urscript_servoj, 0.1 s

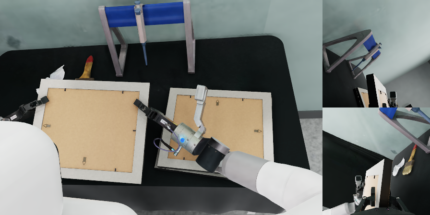R joints 42 47 -88 -92 121 -15 35, 434 -7 166, 55 82 11, 40 -14 -91, 21. L joints -36 74 78 -77 -121 8 -65, 431 291 185, 58 -81 5, -40 -23 89, 19. Camera 11 -208 875, 50 17 -85, 9 -99 -14
servoj([0.7289, 0.8130, -1.5395, -1.5992, 2.1180, -0.2612, 0.6111]) # right
rq_move(180) # right
servoj([-0.6286, 1.2960, 1.3665, -1.3425, -2.1123, 0.1342, -1.1381]) # left
rq_move(184) # left

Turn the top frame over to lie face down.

servoj([0.7270, 0.7599, -1.5499, -1.5948, 2.1234, -0.3005, 0.4962]) # right
rq_move(255) # right
servoj([-0.6159, 1.2726, 1.3794, -1.2905, -2.1284, 0.1490, -1.1045]) # left
rq_move(255) # left
